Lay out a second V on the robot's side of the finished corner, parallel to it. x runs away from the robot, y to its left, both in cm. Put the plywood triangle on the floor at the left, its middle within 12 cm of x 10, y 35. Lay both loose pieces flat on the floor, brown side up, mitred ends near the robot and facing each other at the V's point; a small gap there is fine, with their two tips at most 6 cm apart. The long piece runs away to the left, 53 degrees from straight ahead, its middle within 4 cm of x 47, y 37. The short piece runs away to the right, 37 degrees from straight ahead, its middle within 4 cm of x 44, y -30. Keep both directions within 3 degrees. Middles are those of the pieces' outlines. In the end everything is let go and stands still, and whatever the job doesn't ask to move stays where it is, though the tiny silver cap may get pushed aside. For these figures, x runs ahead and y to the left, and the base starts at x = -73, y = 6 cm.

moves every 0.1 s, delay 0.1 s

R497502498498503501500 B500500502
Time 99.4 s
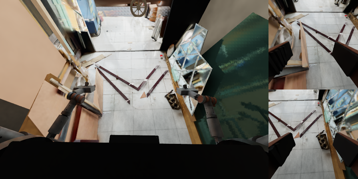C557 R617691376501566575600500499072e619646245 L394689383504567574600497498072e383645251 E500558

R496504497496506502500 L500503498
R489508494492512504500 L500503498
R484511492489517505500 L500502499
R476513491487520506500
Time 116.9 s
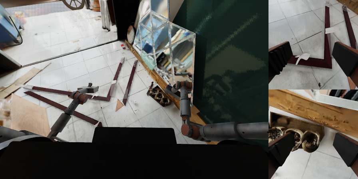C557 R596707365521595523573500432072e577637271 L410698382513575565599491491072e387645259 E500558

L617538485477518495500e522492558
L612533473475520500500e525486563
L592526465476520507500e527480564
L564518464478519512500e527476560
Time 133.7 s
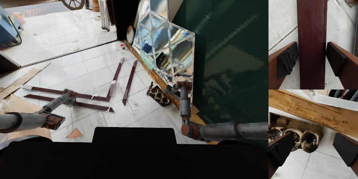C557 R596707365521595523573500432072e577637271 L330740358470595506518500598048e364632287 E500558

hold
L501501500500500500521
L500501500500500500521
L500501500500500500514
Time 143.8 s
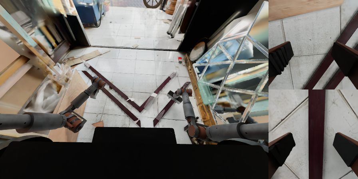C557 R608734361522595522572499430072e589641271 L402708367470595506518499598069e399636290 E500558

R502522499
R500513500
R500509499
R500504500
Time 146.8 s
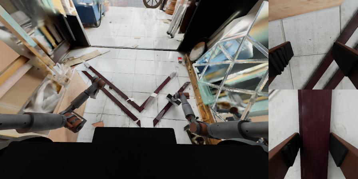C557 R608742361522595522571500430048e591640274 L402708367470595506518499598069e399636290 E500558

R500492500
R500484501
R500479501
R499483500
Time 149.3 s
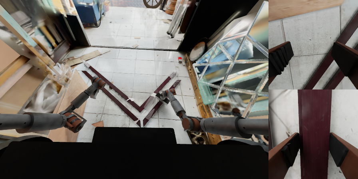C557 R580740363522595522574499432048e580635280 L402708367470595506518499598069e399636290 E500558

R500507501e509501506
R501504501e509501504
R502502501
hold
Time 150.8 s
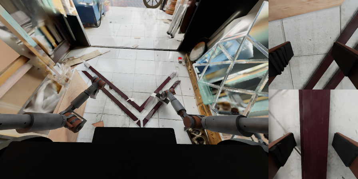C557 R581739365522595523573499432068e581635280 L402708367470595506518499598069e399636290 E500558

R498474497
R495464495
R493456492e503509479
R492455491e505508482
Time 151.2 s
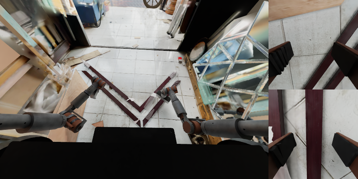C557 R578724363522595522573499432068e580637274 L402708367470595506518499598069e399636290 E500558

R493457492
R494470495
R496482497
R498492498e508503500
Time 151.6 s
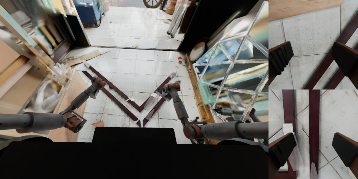C557 R576710361522595523573499432068e581639269 L402708367470595506518499598069e399636290 E500558

Re509503502
R502501501
hold
hold
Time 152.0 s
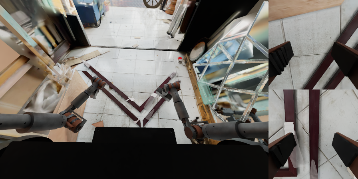C557 R576710360522595523573499432068e582639269 L402708367470595506518499598069e399636290 E500558

hold
hold
hold
hold
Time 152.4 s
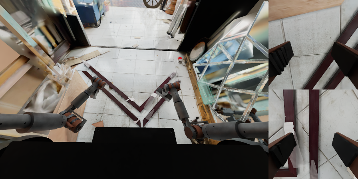C557 R576710360522595523573499432068e582639269 L402708367470595506518499598069e399636290 E500558

hold
hold
hold
hold
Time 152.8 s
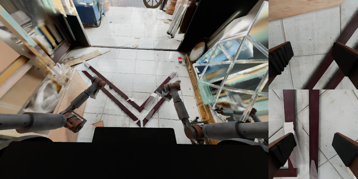C557 R576710360522595523573499432068e582639269 L402708367470595506518499598069e399636290 E500558

hold
hold
hold
hold
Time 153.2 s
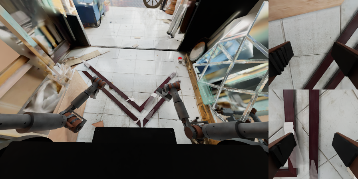C557 R576710360522595523573499432068e582639269 L402708367470595506518499598069e399636290 E500558

done
